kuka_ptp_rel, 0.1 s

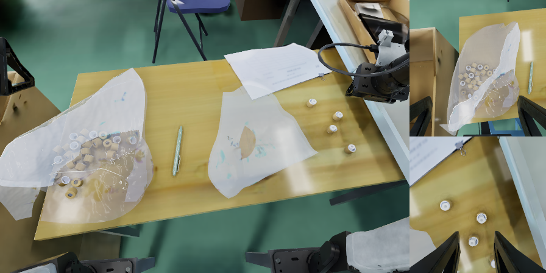R joints -23 100 79 -47 -3 -6, 375 -400 117, 35 -10 -93, -28 -96 -1, 40. L joints 14 77 97 -83 7 12, 277 298 301, 47 0 -88, 1 -100 1, 98. Camera 52 12 551, 45 -5 -89, -5 -100 3

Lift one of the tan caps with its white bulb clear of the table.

R: PTP_REL {A1 0.04, A2 0.35, A3 -1.13, A4 1.41, A5 0.14, A6 0.59}
R: GRIP(38.8)
